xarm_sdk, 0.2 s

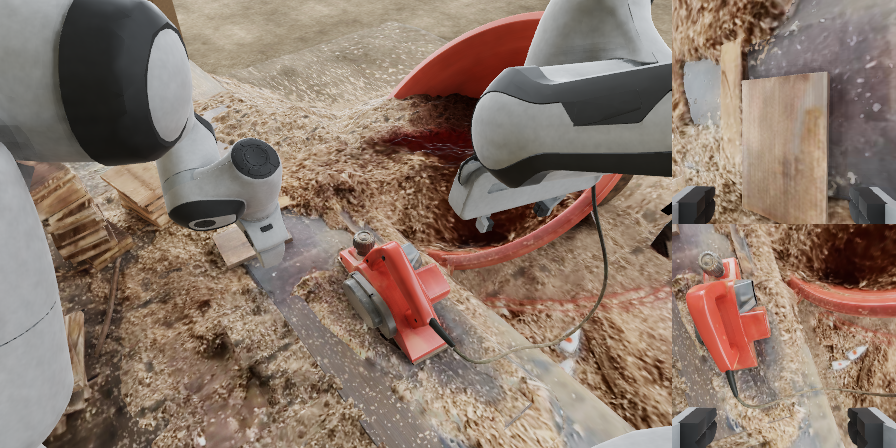R 345 -221 306, 0 0 -100, 27 -96 0, 76. L 543 198 97, 37 23 -90, -79 -44 -43, 78. Camera -60 25 725, 69 0 -72, -4 -100 -3
right.set_servo_cartesian([345.2, -220.6, 306.2, 180.0, -0.1, 15.4])
right.set_gripper_position(830)
left.set_servo_cartesian([543.1, 198.1, 96.9, -154.5, 1.1, -60.6])
left.set_gripper_position(850)

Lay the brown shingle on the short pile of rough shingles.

right.set_servo_cartesian([345.1, -220.6, 306.2, 180.0, -0.2, 15.4])
right.set_gripper_position(849)
left.set_servo_cartesian([527.9, 196.7, 104.7, -154.2, 0.0, -60.7])
